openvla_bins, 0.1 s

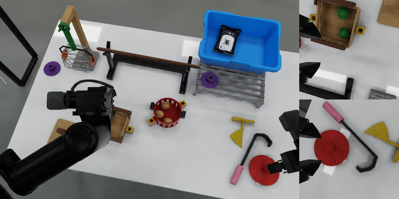R 409 215 772, 0 40 92, 97 -21 9, 44. L -133 12 813, 8 5 100, 1 -100 5, 46. Camera 896, 0 -39 -92

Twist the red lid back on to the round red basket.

128 128 128 128 128 128 113 132 131 129 126 130 125 119
